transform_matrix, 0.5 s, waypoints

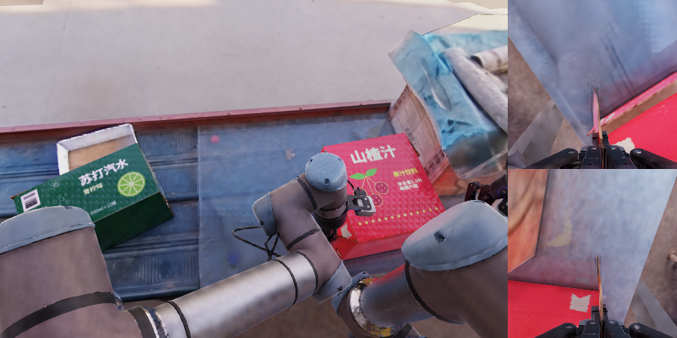R 330 -572 157, -7 28 -96, -97 -24 0, 3. L 307 -204 157, -12 -23 -97, 88 -48 0, 3. Camera 60 25 995, 48 -4 -87, -8 -100 0
right matrix: 0.232 -0.970 -0.075 0.330 -0.928 -0.244 0.282 -0.572 -0.292 0.004 -0.957 0.157; gripper: 0.003
left matrix: 0.464 0.877 -0.123 0.307 0.846 -0.481 -0.230 -0.204 -0.261 0.003 -0.965 0.157; gripper: 0.003

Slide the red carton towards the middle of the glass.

right matrix: -0.096 -0.995 0.025 0.309 -0.951 0.099 0.292 -0.378 -0.293 0.004 -0.956 0.161; gripper: 0.000
left matrix: 0.721 0.666 -0.194 0.410 0.641 -0.746 -0.178 -0.023 -0.263 0.004 -0.965 0.161; gripper: 0.000
